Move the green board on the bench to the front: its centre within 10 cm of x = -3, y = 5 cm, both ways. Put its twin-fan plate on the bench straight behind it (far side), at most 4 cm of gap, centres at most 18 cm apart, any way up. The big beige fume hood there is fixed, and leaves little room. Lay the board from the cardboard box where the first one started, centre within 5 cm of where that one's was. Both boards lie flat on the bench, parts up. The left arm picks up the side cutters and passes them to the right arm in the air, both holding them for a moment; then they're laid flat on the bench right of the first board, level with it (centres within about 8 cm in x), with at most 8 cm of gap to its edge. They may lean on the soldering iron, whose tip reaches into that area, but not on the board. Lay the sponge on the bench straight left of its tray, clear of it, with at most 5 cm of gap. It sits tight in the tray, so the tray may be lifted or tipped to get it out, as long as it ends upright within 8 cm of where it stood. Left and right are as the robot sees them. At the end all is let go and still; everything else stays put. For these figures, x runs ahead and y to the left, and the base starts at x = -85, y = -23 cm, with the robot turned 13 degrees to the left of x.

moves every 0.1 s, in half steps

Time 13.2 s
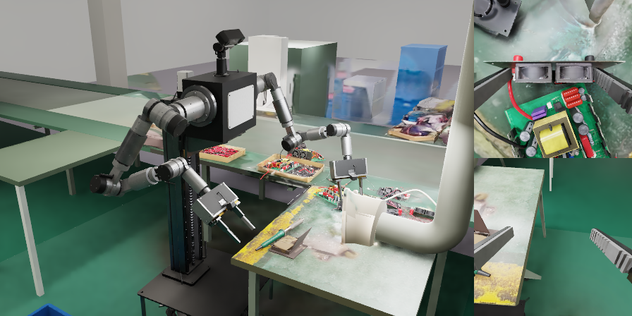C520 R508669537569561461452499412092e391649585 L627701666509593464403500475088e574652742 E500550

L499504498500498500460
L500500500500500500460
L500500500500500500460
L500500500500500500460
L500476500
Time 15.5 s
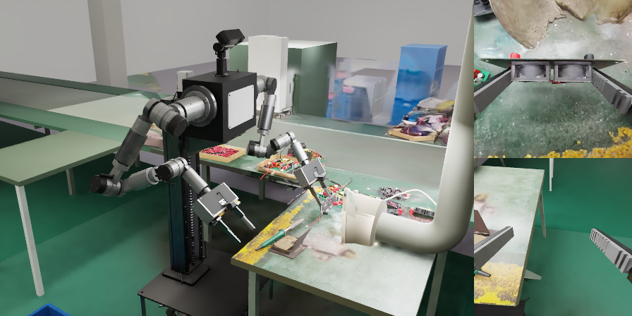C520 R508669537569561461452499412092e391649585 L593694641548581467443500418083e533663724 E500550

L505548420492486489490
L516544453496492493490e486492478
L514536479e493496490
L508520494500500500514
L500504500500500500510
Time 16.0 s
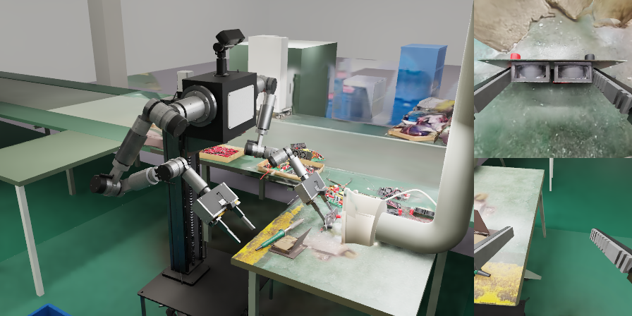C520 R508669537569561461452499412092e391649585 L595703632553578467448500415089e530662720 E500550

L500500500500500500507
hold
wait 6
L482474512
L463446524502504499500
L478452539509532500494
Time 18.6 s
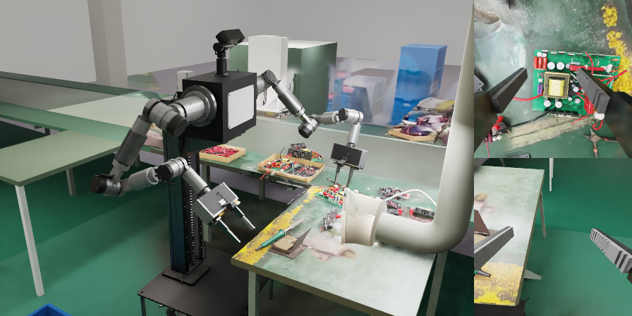C520 R508669537569561461452499412092e391649585 L618691681480596483439501579056e594633749 E500550

L519538519504518500500
L505542502
L501526502
L498506501
hold
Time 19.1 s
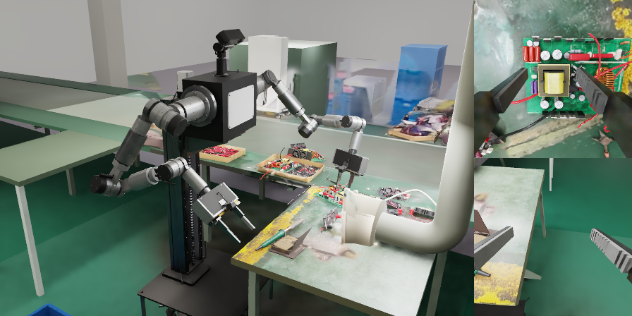C520 R508669537569561461452499412092e391649585 L619697683479597485442500581055e594633748 E500550

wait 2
L500514500
L502528499
L500530500
L499528498
L500516500499500498460
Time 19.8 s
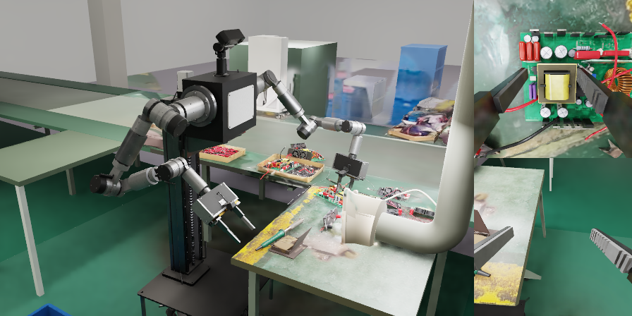C520 R508669537569561461452499412092e391649585 L619703682479597485442500581050e593634748 E500550

L500504500499500498460
L500500500500500500460
L500500500500500500460
L499500498500500500460
L499482498
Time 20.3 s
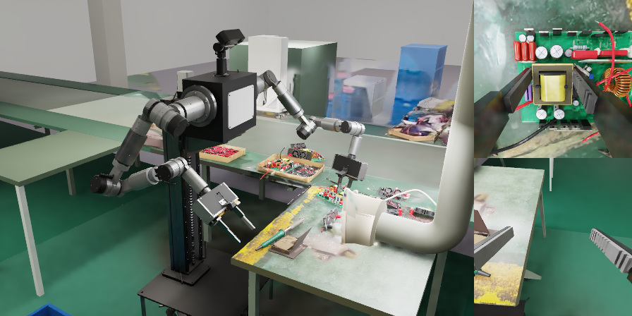C520 R508669537569561461452499412092e391649585 L619703683479597485442500582044e593635748 E500550

L500464500
L500462500
L501466502
L500482500
L501496497
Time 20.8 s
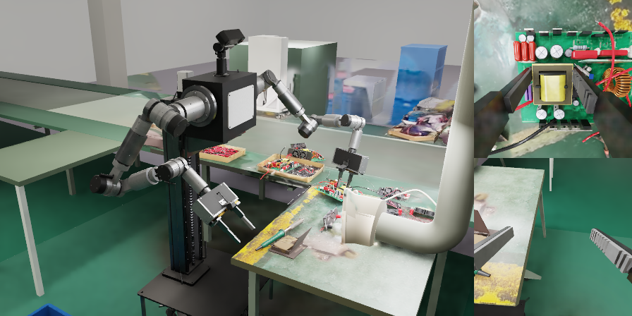C520 R508669537569561461452499412092e391649585 L619696682479597485442500582044e594633748 E500550

hold
hold
hold
L469496485500490500490
L439496471500480500490
L414496458498476501490
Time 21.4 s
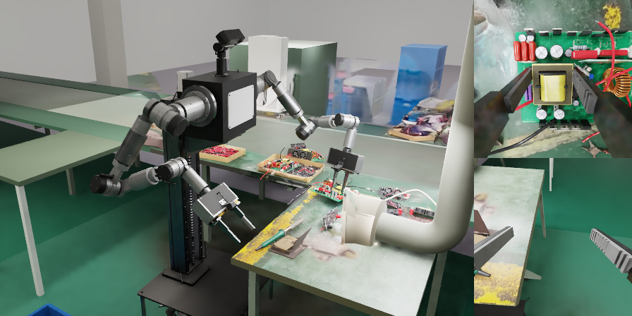C520 R508669537569561461452499412092e391649585 L611695678482597482433501575044e591637748 E500550

L397494451500470500490
L398498441500472500490
L403502429498476501490
L416506416498478501490
L425510406500482500490
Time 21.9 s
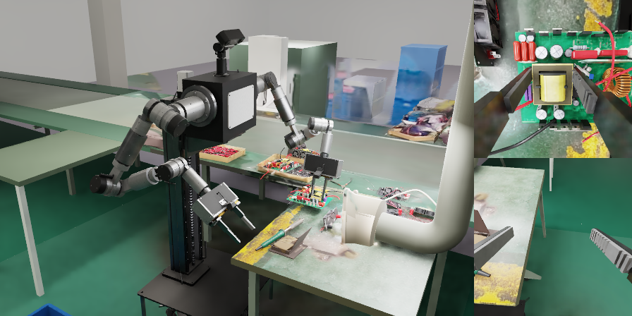C520 R508669537569561461452499412092e391649585 L585695659486597479417500555044e579648737 E500550

L444518412500486500490
L460526422498488501490
L484532454500492500490
L504534482
L506520494500500500514
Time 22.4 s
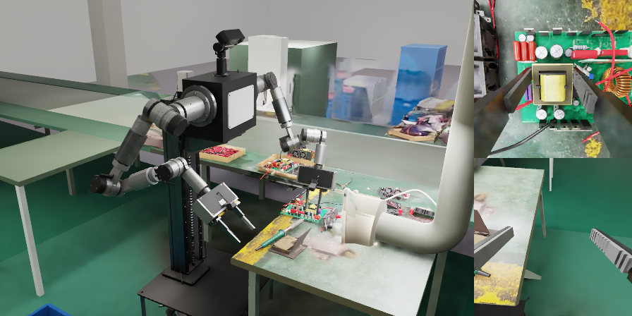C520 R508669537569561461452499412092e391649585 L579703645488597478413500549045e573650726 E500550

L502504499500500500507
hold
hold
hold
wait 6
L499464503
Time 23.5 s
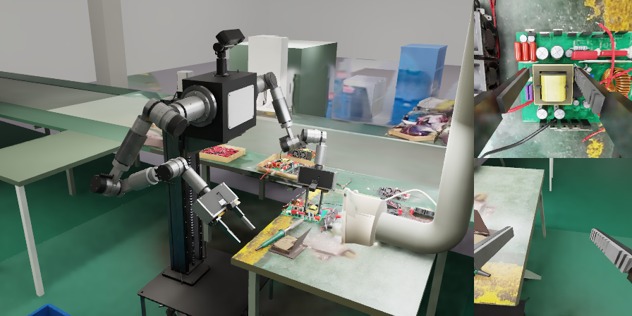C520 R508669537569561461452499412092e391649585 L579701645488597478413500549052e573650727 E500550

L499428503
L510440549498488501500
L520462596498476501500
L521484618503474501500
L522492620502472499500
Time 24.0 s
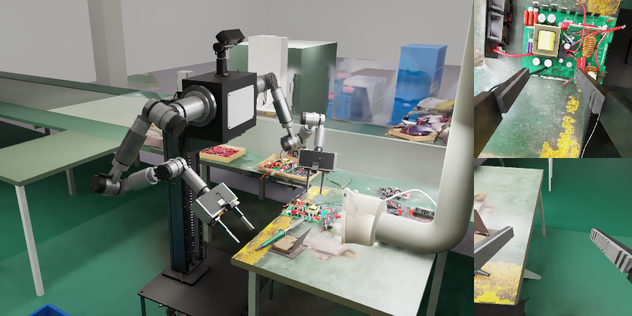C520 R507669537569561461451499413092e391649585 L583689664492596475406501534052e574652739 E500550

L521494623500472500500
L521494623501472502500
L521494623503472501500
L520494621500472500500
L520494621500472500500
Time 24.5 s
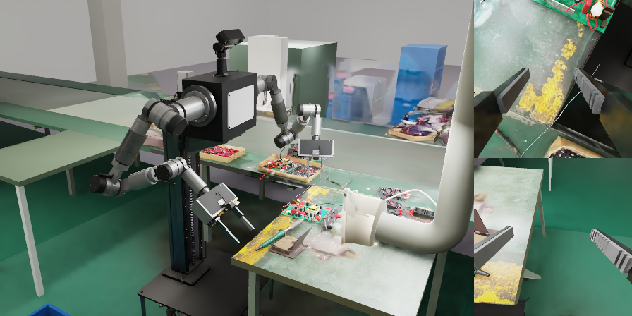C520 R507670537569561461451499413092e391649585 L590686697499596473400501507052e566654765 E500550

L521494623503472501500
L520492621501472502500
L519492622501472502500
L519492622500470500500e434492559
L518492620500470500500e433496544
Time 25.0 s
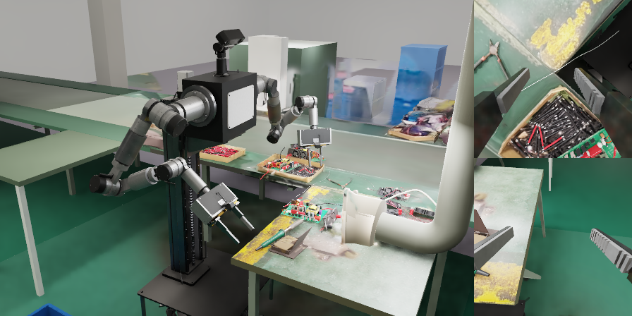C520 R507670537569561461451499413092e391649585 L596683730507596474402501479052e551651786 E500550

L507494621501470502500
L500496621501470502500
L486498620501466502500
L471500618500464500500
L450506609498464501500
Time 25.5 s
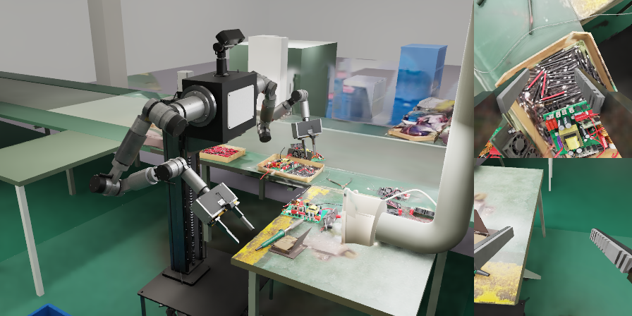C520 R507670537569561461451499413092e391649585 L593682763515596478414501449052e531651791 E500550

L432510601499464503500
L420512592501466502500e403512464
L413514586501466502500e403510455
L429526566498472501500
L446538548498480501500
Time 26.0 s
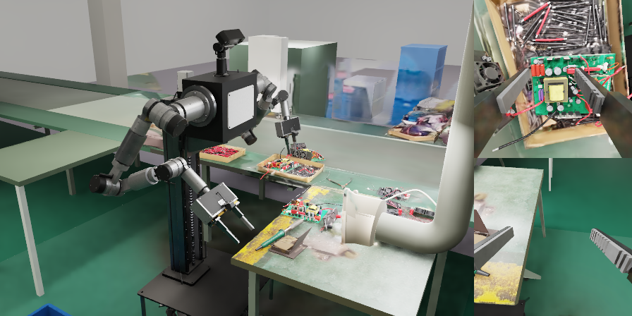C520 R507670537569561461451499413092e391649585 L573687785519596482432500427052e507653783 E500550

L472544524500488500500
L491546505
L497526499
L500506500
hold
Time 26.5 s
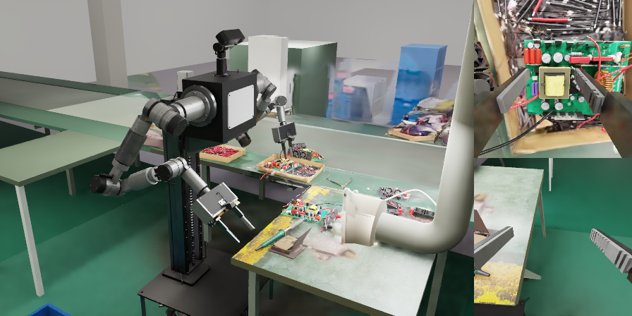C520 R508670537569561461451499413092e391649585 L570694787520596483435500424052e500653778 E500550

hold
L494512501
L489522501501502502500
L494522501
L498520501
L500520500
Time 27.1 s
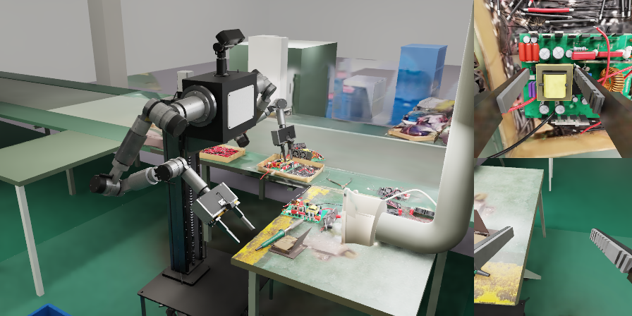C520 R508670537569561461451499413092e391649585 L570699788519597483434500425052e498654775 E500550

L500520500
L500510500500500500460
L500502500500500500460e504506491
L500500500502500499460e504506491
L502500499502500499460
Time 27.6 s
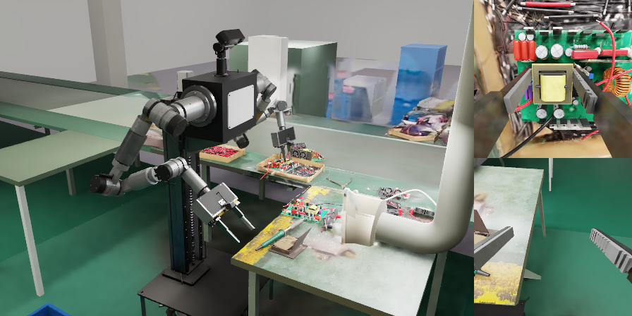C520 R508670537569561461451499413092e391649585 L569701788520597484434501425044e498654774 E500550

L500500500500500500460
L501464502
L500428500
L503422501
L502428499
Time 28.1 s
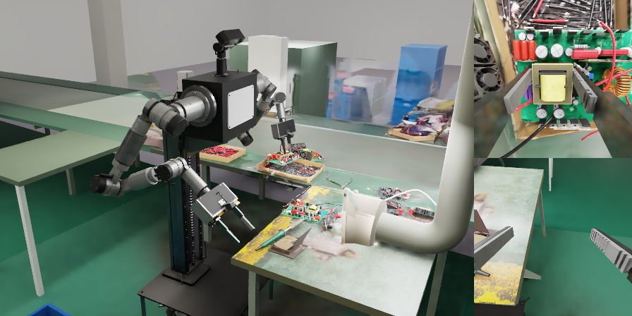C520 R508670537569561461451499413092e391649585 L569687788519597483434500425044e503653780 E500550

L502460499
L503490501
hold
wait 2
L527500474500512500490
L554498448500524500490
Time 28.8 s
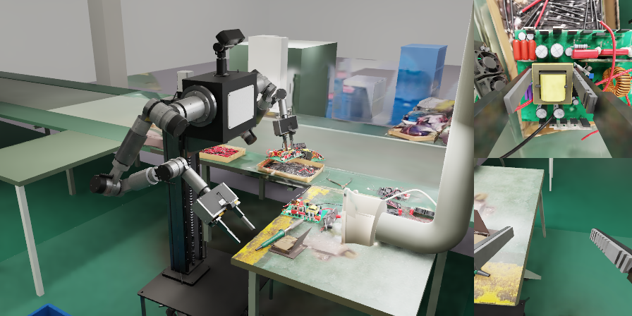C520 R508670537569561461452499412092e391649585 L573684784518597482429500429044e510653785 E500550

L576496430500532500490
L588494419500538500490
L589494411501542497490
L587496408501542497490e615496506
L579498403500540500490e615494495
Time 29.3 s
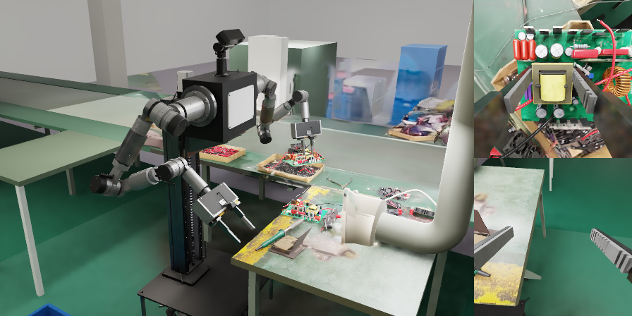C520 R508670537569561461452499412092e391649585 L595684760509597477408499460044e536652789 E500550

L575498398499540498490
L568500393499540498490
L560502388499538498490
L552504386499538498490
L547504384501536497490
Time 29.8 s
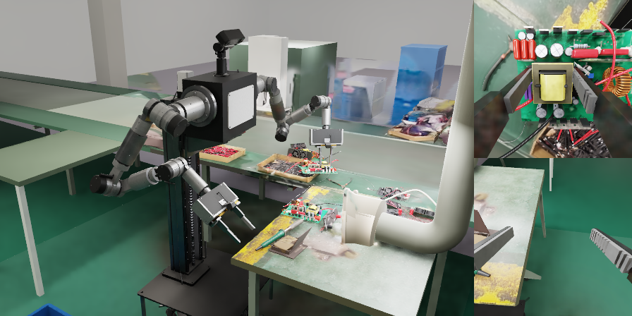C520 R508670537569561461452499412092e391649585 L611685730500597475400499496044e563648783 E500550

L545504381501536497490
L544504379499538498490
L545504381499536498490
L544504379499536498490
L542510380497536499490
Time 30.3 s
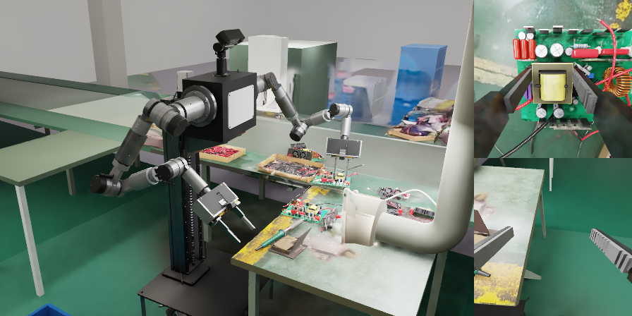C520 R508670537569561461452499412092e391649585 L622689699492597476405499531044e584642763 E500550

L542514380498534501490
L529544414500522500490
L516570446499510498490
L505560477
L501536493
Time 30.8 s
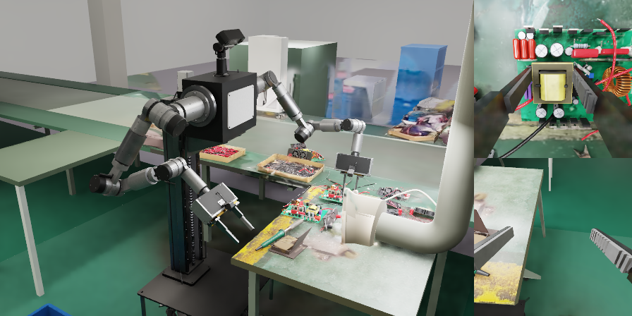C520 R507670537569561461451499413092e391649585 L627702681488597478411499545044e589639747 E500550

L501518497500500500514
L499504498500500500507
hold
hold
hold
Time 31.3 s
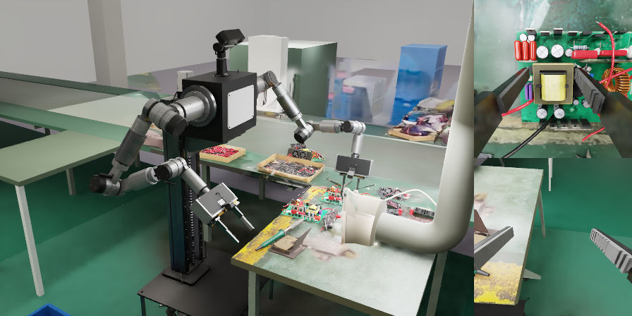C520 R507670537569561461451499413092e391649585 L627703681488597478411499545052e589639748 E500550

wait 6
L502466504
L504432507
L518446554497500499500
L531468599496500500500
L535486618497498504494
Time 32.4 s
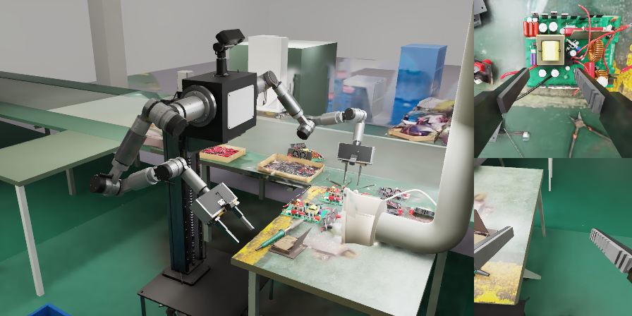C520 R507670537569561461451499413092e391649585 L632691695488596475411501545050e591636756 E500550

L535494618497498504494
L535504618496498502492
L532512617495498503494
L532518617496498502491
L533524614496500502493
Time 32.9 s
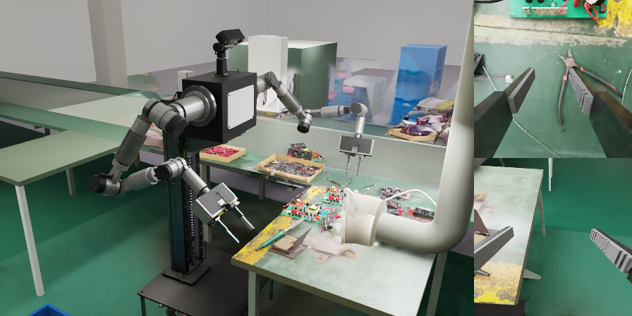C520 R507670537569561461451499413092e391649585 L641694727486595471411500545039e589632773 E500550

L527522590496500502493
L522516570498498501495
L511508537
L502500508
hold
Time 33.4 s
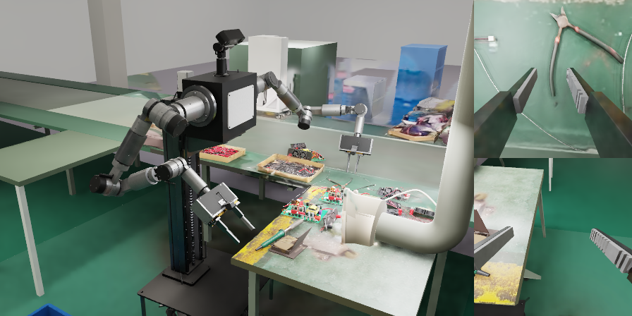C520 R508670537569561461451499413092e391649585 L644697740485594470411500545034e589629778 E500550

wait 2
L503522501500502500500
L504544500500504500500
L504546500
L504540500500502500500
L502530499
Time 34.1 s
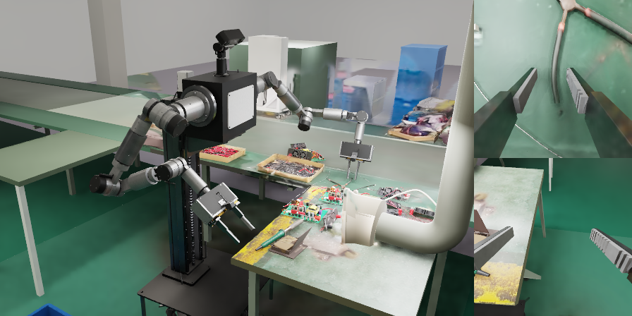C520 R508670537569561461451499413092e391649585 L645706740484594470412500547034e590630775 E500550

L499524498
L500514500500500500466
L500502500500500500466
L500500500500500500478
L500502500500500500491
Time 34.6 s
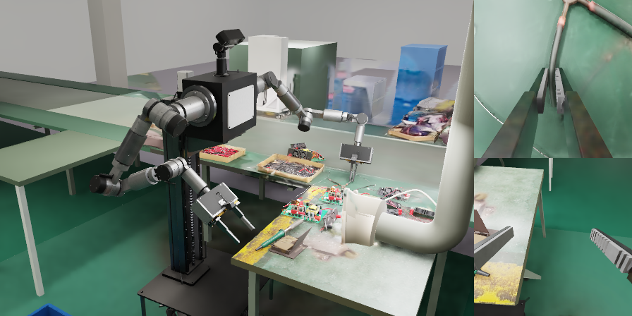C520 R508670537569561461451499413092e391649585 L646709739484594470412500547009e590630774 E500550

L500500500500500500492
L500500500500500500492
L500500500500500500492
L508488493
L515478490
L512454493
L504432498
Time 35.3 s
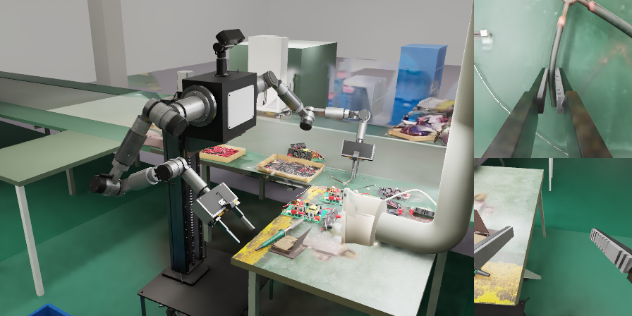C520 R508670537569561461451499413092e391649585 L647702738484594470412500547008e592628774 E500550

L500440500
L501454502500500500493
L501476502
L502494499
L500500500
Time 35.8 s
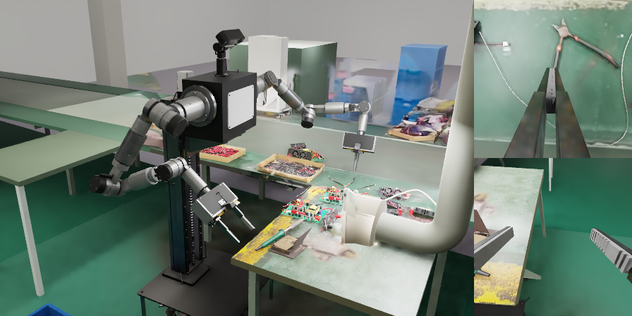C520 R508670537569561461451499413092e391649585 L648693738485594470412501547000e592626775 E500550

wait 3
L503526505500500500520
L507552512500502500520
L505556513500502500525
L503552510500500500513
L502542504500500500505
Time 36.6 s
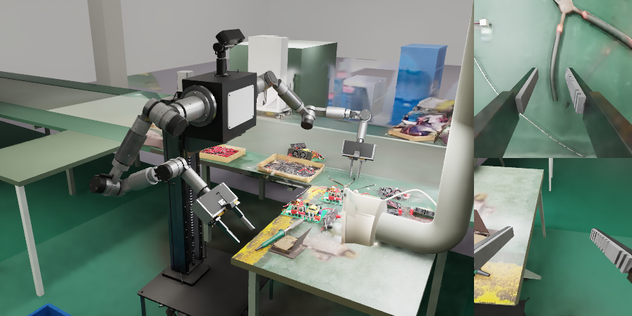C520 R508670537569561461451499413092e391649585 L648706741484594470412500547032e592627773 E500550

L500534500
L500518500
hold
hold
hold
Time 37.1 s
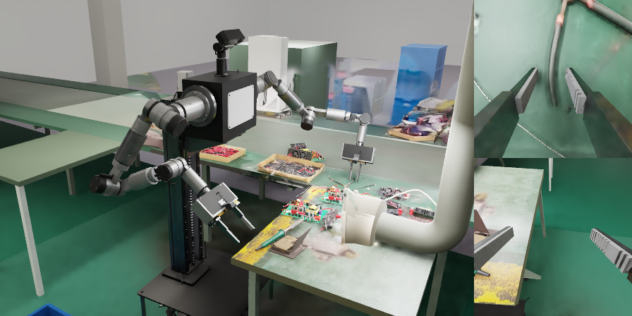C520 R508670537569561461451499413092e391649585 L648709741484594470412500547032e592628772 E500550

L500500500500500500468
L500500500500500500468
L500500500500500500479
L502500499500500500492
L500500500500500500492
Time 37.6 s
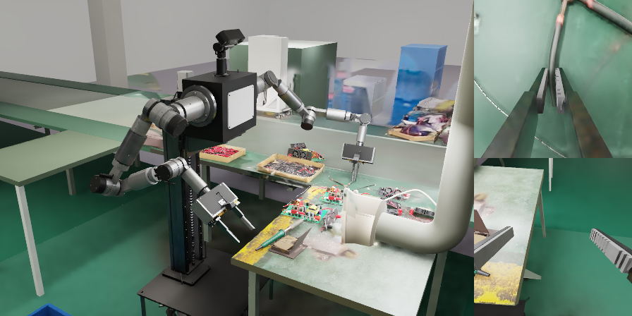C520 R508670537569561461451499413092e391649585 L648709741484594470412500547009e593628772 E500550

L500500500500500500492
L508490493
L518478488
L515456490
L506440494
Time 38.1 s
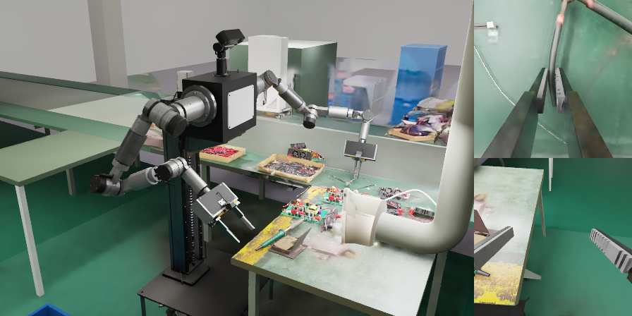C520 R508670537569561461451499413092e391649585 L651702739484594470412500548009e595625770 E500550

L502442499
L501446502
L500470500
L500494500
hold
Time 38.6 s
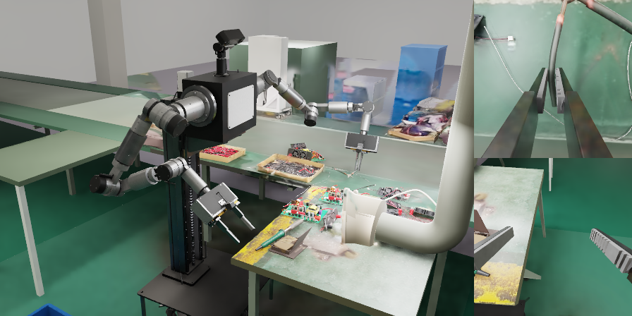C520 R508670537569561461451499413092e392650584 L651693739484594470412500548009e595624772 E500550

hold
R514504534498486505495 L478490476500504500492
R526506565499472510495 L455480451500508500492
R540506590498462513491 L436480432498512501492
R547508607494454515493 L425478420498514501492
R548508608494452515490 L420484416501516502492
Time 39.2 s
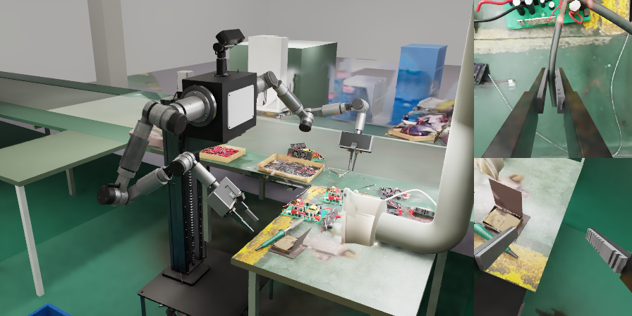C520 R516672559571568482483492402081e403656576 L637687722482594471417501556009e590631771 E500550

R548508608497454515492 L419490414500516500492
R548506610497454515489 L418496412500514500492
R549504610495452516492 L418502412500514500492
R549506610494452515490 L420502411500516500492
R551506611496452514492 L421502413500516500492
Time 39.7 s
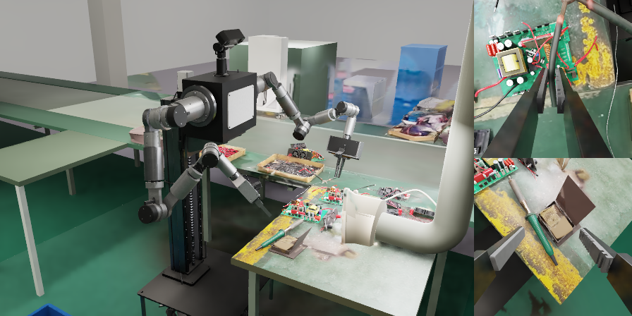C520 R529674590561579510530489405064e436664571 L615687698478594474426501567009e586641760 E500550

R549506612497452515489 L421502413500514500492
R550504612497452515492 L418502412500514500492
R547504611497452515490 L420500411498516501492
R547506611497454515492 L420500411498516501492
R547506611497454515489 L420500411500514500492
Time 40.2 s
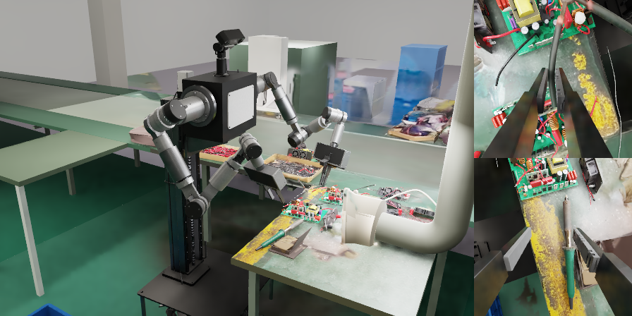C520 R541677620538587530570495428048e469660578 L592688674473594478436500577009e582646743 E500550

R545504612494452515492 L420500411500514500492
R536502592495460512492 L420500411500516500492
R528502569499470510495 L423500412500514500492
R516502534500486504500 L436498428498512501492
R504500507 L450498445498510501492
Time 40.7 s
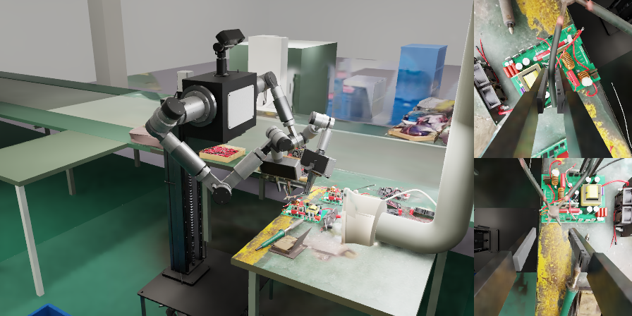C520 R549678638521591537587500450039e486652585 L573688653471594481446500584009e576647726 E500550

L476500472
L495500491
hold
hold
hold
R505526513500502500500
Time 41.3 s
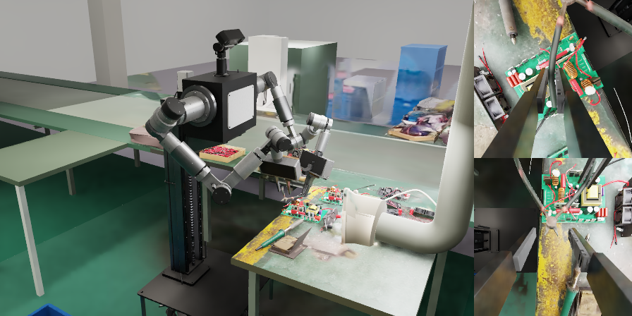C520 R549679639521591537587500450039e486652585 L571688651470594482447500585009e575647723 E500550

R510552527499504498500
R510550522
R509538516
R505520509501500502461
R499504503499500503461
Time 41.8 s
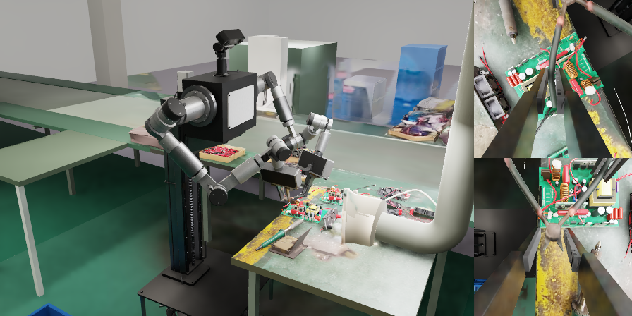C520 R550689643522591536586500448023e482655587 L571688651470594482447500585009e576647723 E500550

R500500500500500500473
R500500500500500500483
R500500500500500500483
R500500500500500500483
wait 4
L500500500500500500522
L500500500500500500522
L498500501500500500515
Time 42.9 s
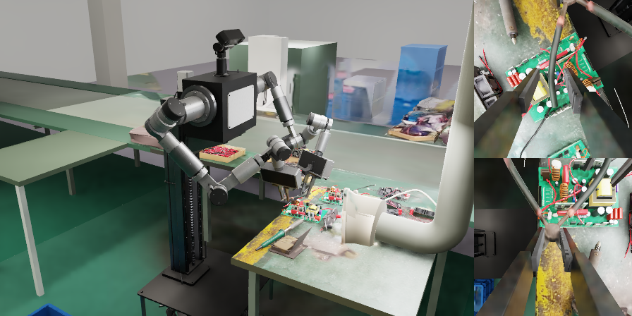C520 R551689643521591535586500448018e482655588 L571688651470594482447500585029e576647723 E500550

hold
hold
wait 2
L510470506
L520440512
L530442543501494497506
